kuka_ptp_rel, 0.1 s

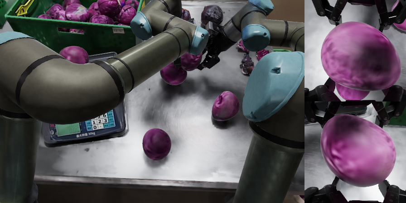R joints 82 -59 85 -111 -58 83, 679 -118 138, 0 53 -85, 100 -3 -1, 70. L joints 56 -55 72 -114 -97 -128, 674 -27 157, 2 -16 -99, -100 -7 0, 81. Camera -6 15 859, 55 6 -83, 6 -100 -3

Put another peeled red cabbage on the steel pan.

R: PTP_REL {A1 0.46, A2 0.00, A3 -0.28, A4 0.17, A5 0.12, A6 0.24}
R: GRIP(69.6)
L: PTP_REL {A1 0.36, A2 -0.51, A3 0.56, A4 -0.12, A5 -0.01, A6 0.20}
L: GRIP(80.1)
